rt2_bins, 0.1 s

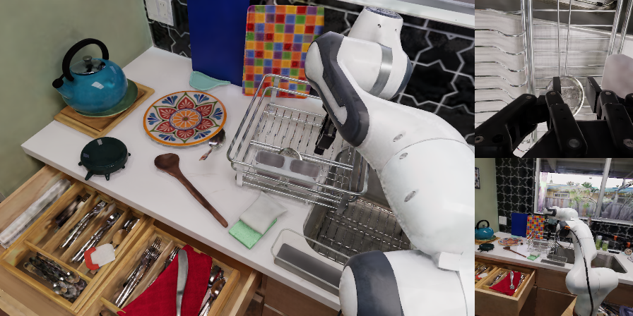R 624 -395 366, 5 17 -98, -63 77 10, 32. Camera 226 111 1002, 56 -36 -74, -55 -84 -1

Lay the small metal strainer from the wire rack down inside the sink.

0 129 129 118 128 129 128 163
